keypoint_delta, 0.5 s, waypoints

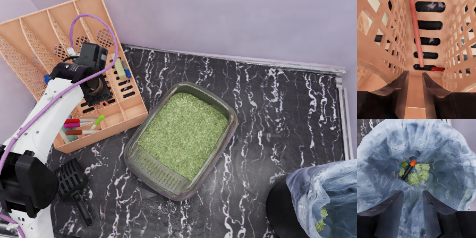R 379 459 -39, 24 78 58, 92 0 -38, 33. L -263 708 318, -24 91 34, 90 8 43, 20. Camera 775, 0 94 33, 100 0 0

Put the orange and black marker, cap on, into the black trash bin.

R497474493492500502501500501 L505514506491496503499496507
